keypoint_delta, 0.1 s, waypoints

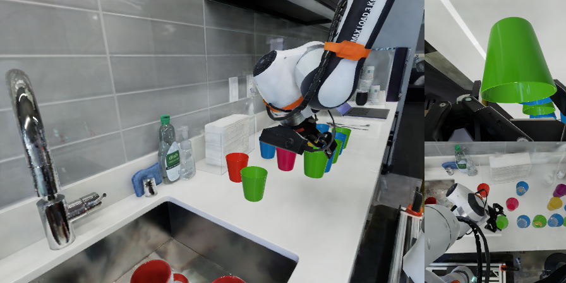R 308 265 657, 56 77 30, -51 3 86, 77. Camera 375, -1 31 95, 100 4 0

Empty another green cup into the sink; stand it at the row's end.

R508538527489491542533486474
